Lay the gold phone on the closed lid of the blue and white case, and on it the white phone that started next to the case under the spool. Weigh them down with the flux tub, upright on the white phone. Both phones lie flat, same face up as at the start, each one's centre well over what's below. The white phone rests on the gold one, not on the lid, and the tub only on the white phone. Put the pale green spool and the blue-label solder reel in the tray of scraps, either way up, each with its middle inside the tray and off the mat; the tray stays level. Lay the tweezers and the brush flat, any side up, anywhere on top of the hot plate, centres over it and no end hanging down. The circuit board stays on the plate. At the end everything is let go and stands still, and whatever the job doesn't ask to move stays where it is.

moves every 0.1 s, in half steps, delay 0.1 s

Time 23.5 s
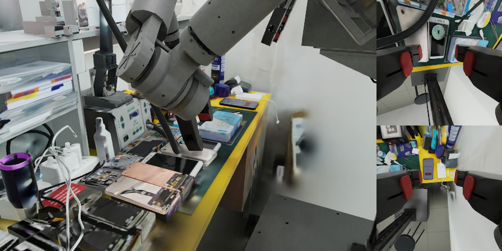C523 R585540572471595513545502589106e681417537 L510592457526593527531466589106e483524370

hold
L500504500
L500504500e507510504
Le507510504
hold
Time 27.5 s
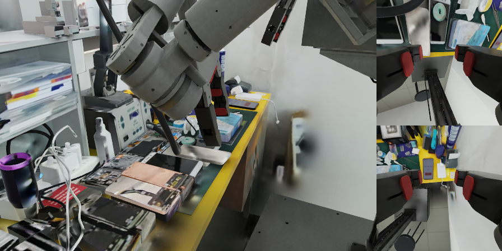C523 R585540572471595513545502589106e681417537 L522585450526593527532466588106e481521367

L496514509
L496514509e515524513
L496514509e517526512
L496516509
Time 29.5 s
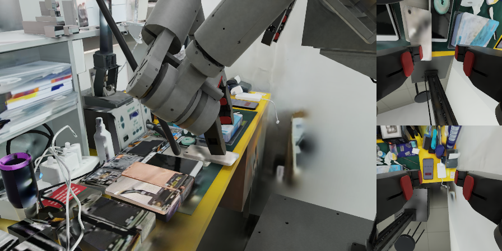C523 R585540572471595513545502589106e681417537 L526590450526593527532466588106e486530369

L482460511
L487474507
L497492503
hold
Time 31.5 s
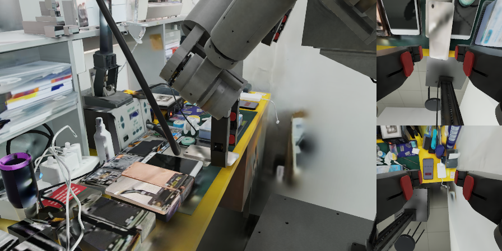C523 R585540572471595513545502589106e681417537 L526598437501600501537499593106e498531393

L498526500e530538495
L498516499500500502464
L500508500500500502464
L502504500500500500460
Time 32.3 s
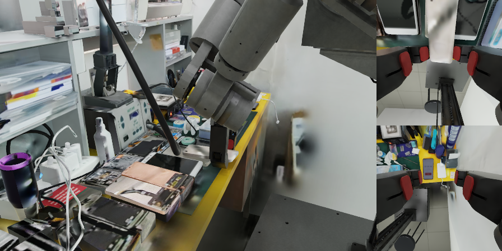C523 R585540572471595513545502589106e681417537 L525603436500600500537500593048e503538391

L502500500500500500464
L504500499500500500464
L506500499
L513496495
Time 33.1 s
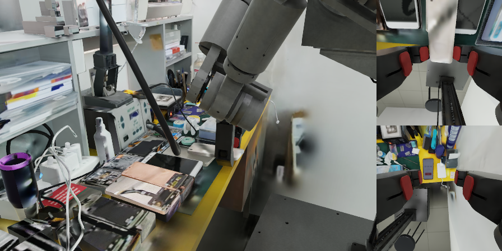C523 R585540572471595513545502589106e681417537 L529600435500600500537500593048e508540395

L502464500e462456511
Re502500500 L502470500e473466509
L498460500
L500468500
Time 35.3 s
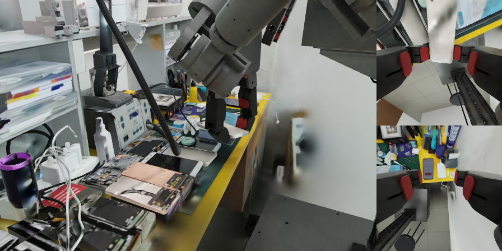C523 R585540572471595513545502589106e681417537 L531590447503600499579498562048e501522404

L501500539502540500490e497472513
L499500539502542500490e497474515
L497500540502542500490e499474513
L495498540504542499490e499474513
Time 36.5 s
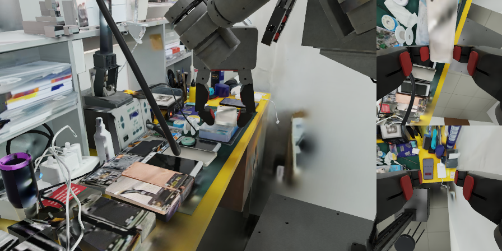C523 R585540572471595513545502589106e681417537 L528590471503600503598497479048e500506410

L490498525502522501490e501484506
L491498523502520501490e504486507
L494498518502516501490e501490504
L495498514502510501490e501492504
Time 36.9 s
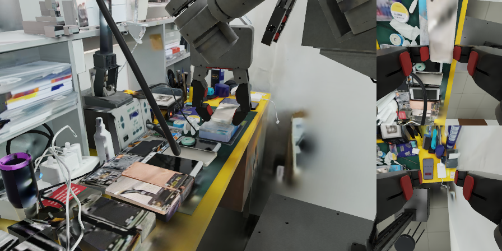C523 R585540572471595513545502589106e681417537 L526589476503600504593499463048e500503412

L498500509e500494502
L499500502e500498502
hold
hold
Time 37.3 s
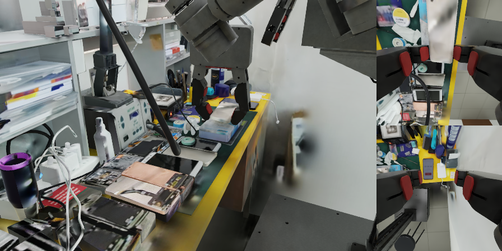C523 R585540572471595513545502589106e681417537 L525589477503600505592499460048e500503412

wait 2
L500508500
L500518500500502500490
L500520500e517536504
L500520500e519534504
L500510500498500500540
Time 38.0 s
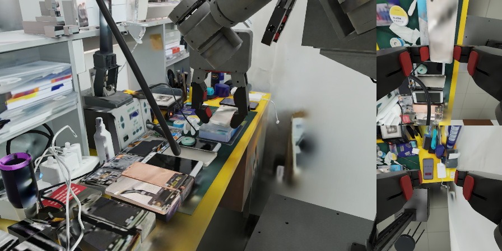C523 R585540572471595513545502589106e681417537 L525593477503600505591499459048e502507412

L500498500500500500540
L500492500500500500540
L500492500500500500527
L500482500500500500539
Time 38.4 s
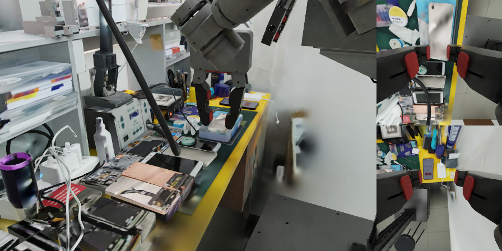C523 R585540572471595513545502589106e681417537 L525592478503600505591500459083e502507412

L500472500500500500508
L500450500
L500434500
L500460500
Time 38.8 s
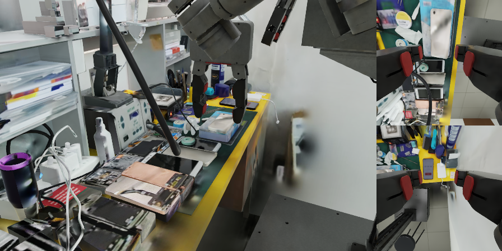C523 R585540572471595513545502589106e681417537 L525584478503600505591500459106e501502413

L500490500
hold
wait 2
L502500500500498498500e500500500
L504500501501490496500e497508497
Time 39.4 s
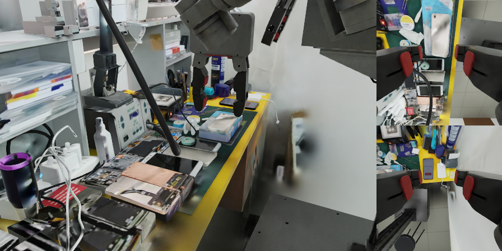C523 R585540572471595513545502589106e681417537 L525581478503600505591500459106e501497413

L507502504502478493500e496520493
L508504506503468489500e495532489
L506504507504460485500e494542485
L504504507504450483500e495550481
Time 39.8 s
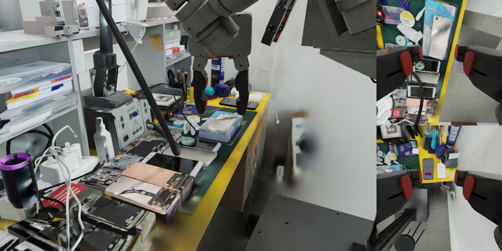C523 R585540572471595513545502589106e681417537 L527581479509599508597494476106e500502412

L502506508504444481500e499556478
L497508505503438479500e500560475
L490512500501434477500e502562473
L485516497498432476500e506560472
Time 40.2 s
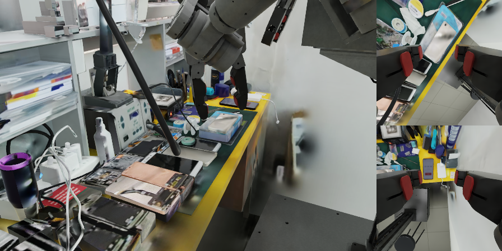C523 R585540572471595513545502589106e681417537 L527582480518597516596479519106e500514407

L482518494496432474500e509560471
L477520489494432477500e511556471
L473522484492436477500e513554470
L475524481493442479500e514548472
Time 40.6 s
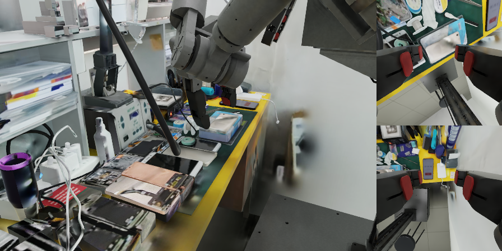C523 R585540572471595513545502589106e681417537 L523586479525594524569465563106e502526401

L477524481493448481500e514542474
L479520482494456485500e513534478
L484516485493468489500e509524486
L491510490496482493500e506512492
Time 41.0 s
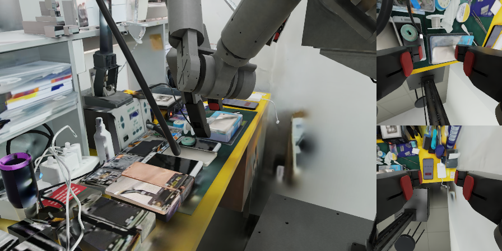C523 R585540572471595513545502589106e681417537 L518590476527592529538462585106e504534396

L497504495499494496500e503506495
hold
hold
hold
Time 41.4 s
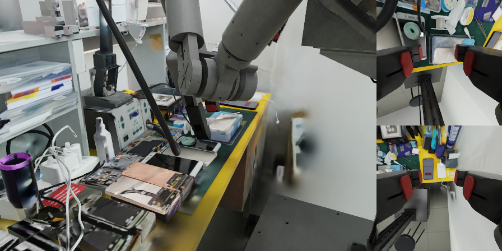C523 R585540572471595513545502589106e681417537 L517591475528591530532462587106e505535395

hold
L497508497
L493514496
L495514497e475498473
L498512500e468494471
L505510495
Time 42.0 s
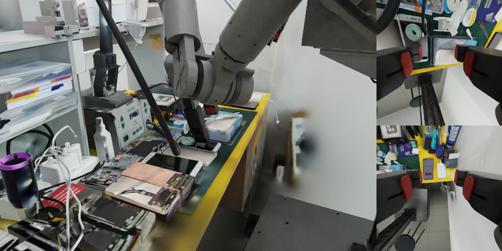C523 R585540572471595513545502589106e681417537 L516593474527591530532462587106e503536392

L511506493
L516506490e487504479
L520506487e483502473
L521506485
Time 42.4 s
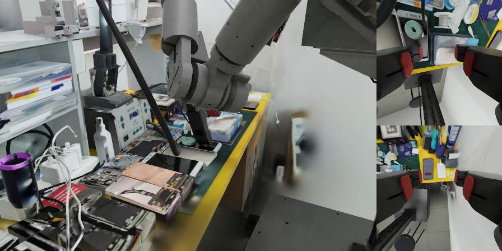C523 R585540572471595513545502589106e681417537 L518594473527591530532462586106e500536389

L521502487
L523502484
L521502485e489502480
L521502485e487500479
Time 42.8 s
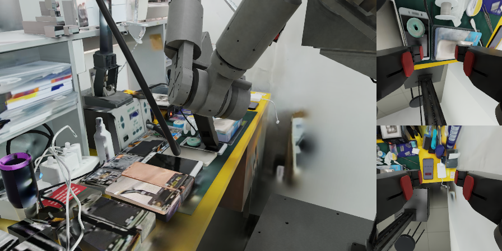C523 R585540572471595513545502589106e681417537 L523594470527591531532461586106e500538386

L521502485
L523500486
L523502486
L524502488
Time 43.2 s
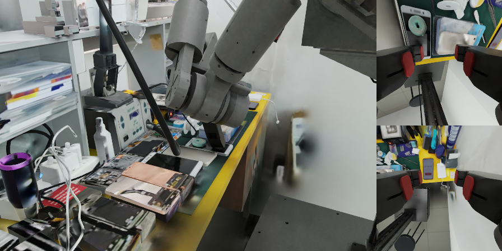C523 R585540572471595513545502589106e681417537 L528594467527591531532461586106e500539384

L524502488
L524502488
L524500490e501504496
L522500489e501504496
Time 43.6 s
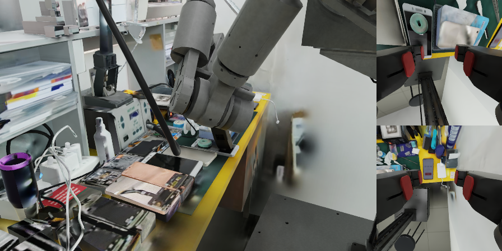C523 R585540572471595513545502589106e681417537 L533595465527591531532461586106e501541383

L522502489
L524502488
L524500488
L524500488
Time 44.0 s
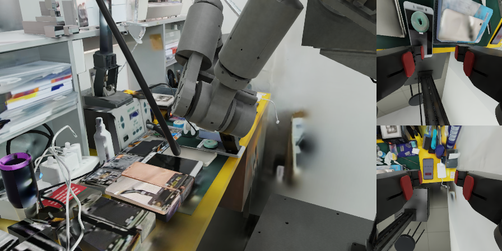C523 R585540572471595513545502589106e681417537 L538595463527591531532461586106e502542383

L522502490
L513502495
L503496497
L501490498
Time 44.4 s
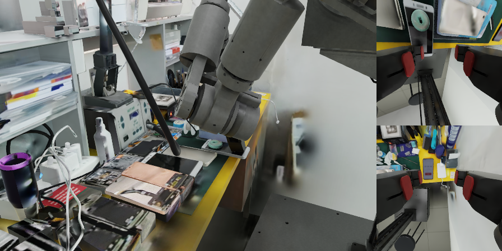C523 R585540572471595513545502589106e681417537 L541595461528591530532461586106e503543383

L498482500e465468498
L495472503e461462499
L487464505
L480460511
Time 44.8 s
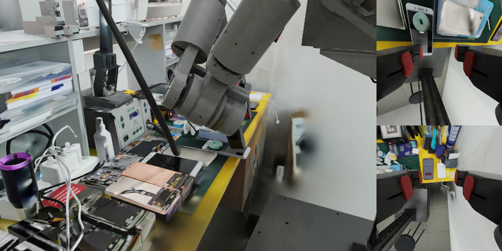C523 R585540572471595513545502589106e681417537 L541590461528591530532462587106e498538383

L487476507
L496494501
hold
hold
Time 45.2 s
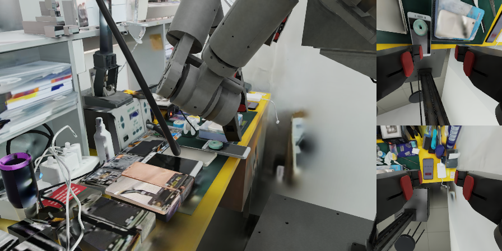C523 R585540572471595513545502589106e681417537 L538586462527591530532462587106e496534386

hold
L509510494494500501500e505498513
L525534475479502505500e517488545
L534552453462506513500e532476573
L525550441458506520500e541468587
L510536446462506523500e541468577
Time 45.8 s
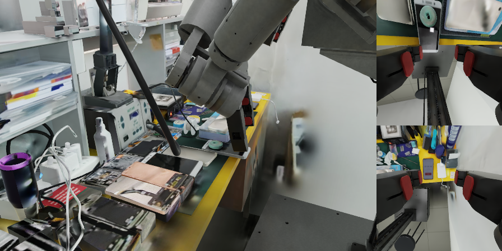C523 R585540572471595513545502589106e681417537 L543595455522597510536482592106e500532395

L500518465476504518500e528476549
L497504488491502506500e512490518
hold
hold
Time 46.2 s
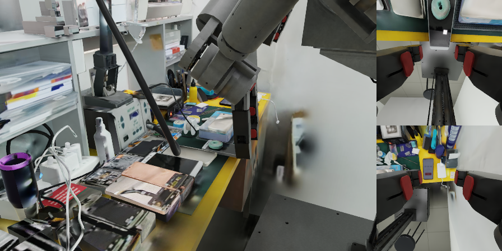C523 R585540572471595513545502589106e681417537 L544598449512599495539499592106e506527404

hold
hold
L500512500
L502524500500504502500
L502518500
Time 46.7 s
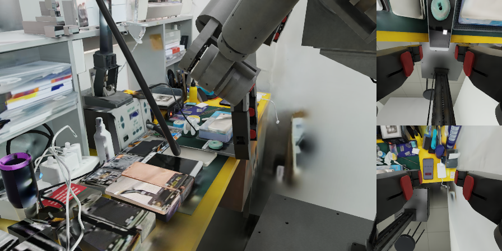C523 R585540572471595513545502589106e681417537 L543600449512599496540499592106e507529404

L498518500
L500526500500504500500
L500518500
L502508500500500500464
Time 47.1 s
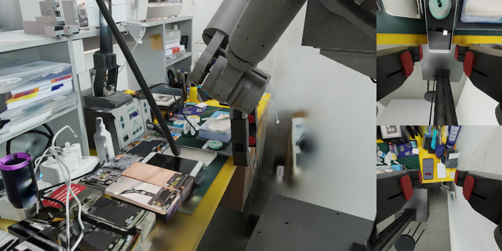C523 R585540572471595513545502589106e681417537 L544604449511599495542499591106e511534403

L500506500500500500464
L500506500500500500460
L500504500500500500460
L500502500500500500460
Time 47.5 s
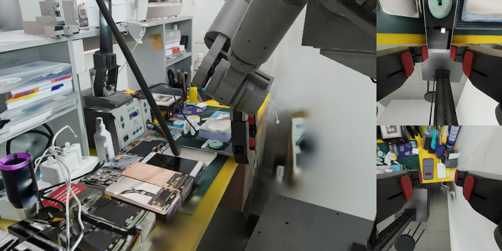C523 R585540572471595513545502589106e681417537 L544606449511599495542499591055e512536403

L500500500500500500463
L500500500500500500466
L500500500500500500466
L500500500500500500466
hold
L500488500500496502490
L500476500503490503490
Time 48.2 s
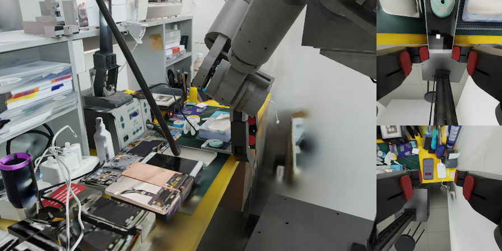C523 R585540572471595513545502589106e681417537 L544606448511599495541500591046e513535403

L493462504503494505490
L485450506502498508490
L472438513502500508490e471444524
L461432516504500507490e453428518
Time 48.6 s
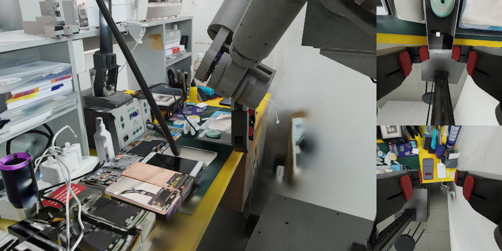C523 R585540572471595513545502589106e681417537 L541597449506600497538500592046e513532406

L476460510
L492490502
hold
hold
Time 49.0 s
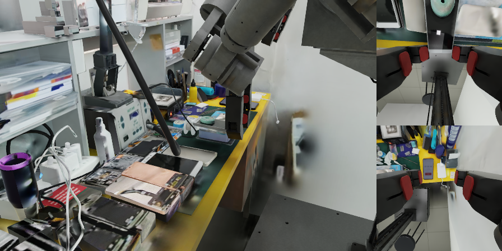C523 R585540572471595513545502589106e681417537 L537589451504600499538499592046e508524409

hold
Le500500500
L500500502500506500490e498498500
L499500504500512500490e499494502
L498500507500518500490e497492503
L494500508500522500490e497490503
L492500510500526500490e495488503
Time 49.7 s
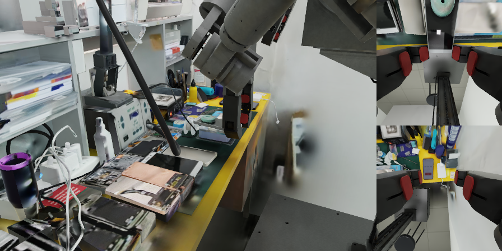C523 R585540572471595513545502589106e681417537 L537589452504600499548499588046e507522409

L492500510498530500490e495484505
L493500512498534500490e495484505
L491500514500538500490e493484504
L489498515500540500490e492482502
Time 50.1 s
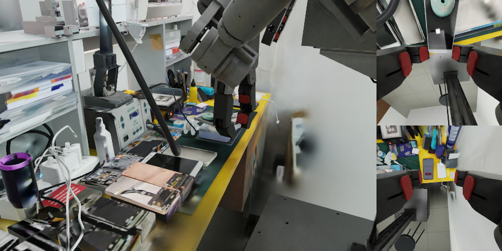C523 R585540572471595513545502589106e681417537 L535590454503600497567500574046e506519410

L487498515500542500490e493482504
L488498517500544500490e493480504
L488498517500546500490e493480504
L486498518500546498490e493480504
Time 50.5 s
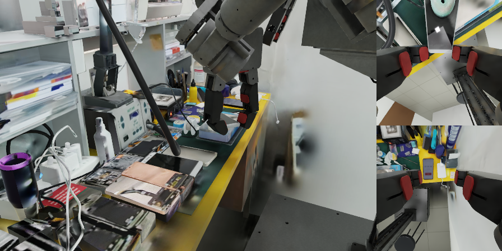C523 R585540572471595513545502589106e681417537 L532590458502600496588500548046e505515411

L484498518500544498490e492478502
L484498518500544500490e493478504
L484498518500544500490e493478504
L484498518500542500490e495478503
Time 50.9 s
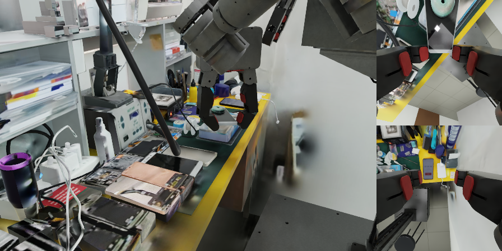C523 R585540572471595513545502589106e681417537 L528589462501600496599500516046e503510412

L482496519502542500490e494480501
L484496518502540500490e494482501
L483496516500536500490e497480503
L483496516500532500490e497480505
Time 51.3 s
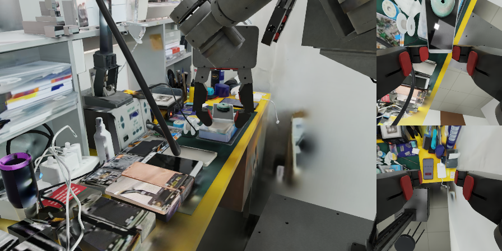C523 R585540572471595513545502589106e681417537 L525589466500600496599499485046e502506412

L485496514500530500490e499484502
L489498513500528500490e499486502
L490498511500522500490e499488502
L492498508500518500490e498492500
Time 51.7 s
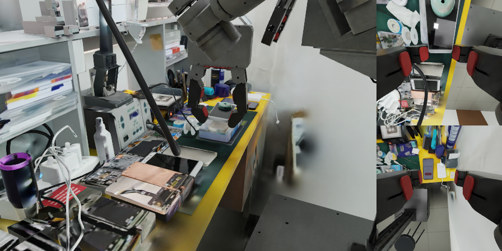C523 R585540572471595513545502589106e681417537 L522588468499600496593500464046e501503413

L493498506500512500490e498494500
L497498505500506500490e498496500
Le500498500
hold
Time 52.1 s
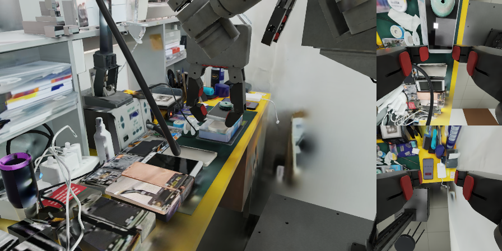C523 R585540572471595513545502589106e681417537 L521588469499600496590500457046e501501413

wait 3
L500508500
L502516500
L502518500e505530497
L500518500e507534496
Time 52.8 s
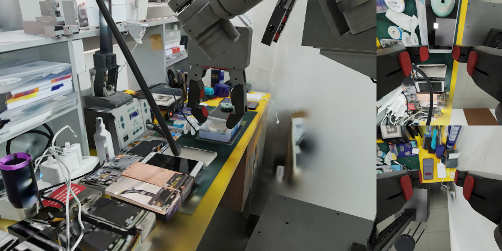C523 R585540572471595513545502589106e681417537 L521590469499600496590499457046e502503413

L500518500502500500490e507532496
L500518500e507530494
L500510500500500500540
L500502500500500500540
